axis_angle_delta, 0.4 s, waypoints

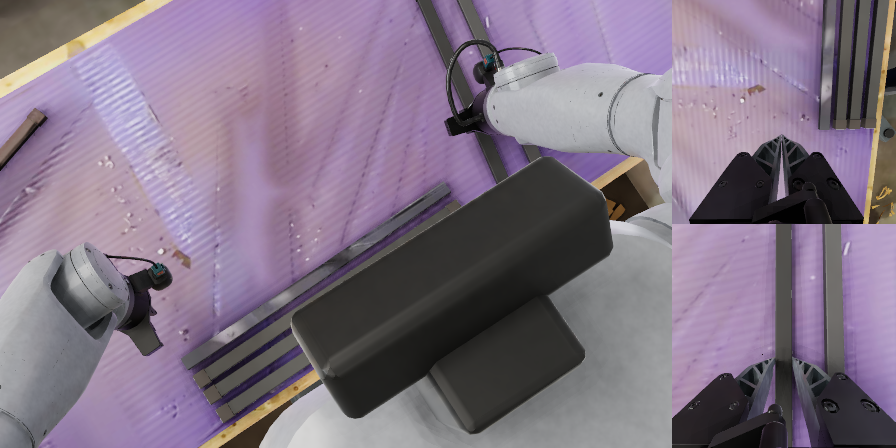R 280 -344 14, 26 -5 -97, -20 -98 0, 20. L 283 223 84, 1 -9 -100, -100 -3 0, 0. Camera 59 53 1147, 17 -11 -98, -54 -84 0

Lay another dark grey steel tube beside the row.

right position: 0.1 0.4 2.9; rotation: -0.50 0.15 0.85 0.3; gripper: 0.0
left position: 0.0 -0.1 0.0; rotation: -0.47 0.86 0.20 0.3
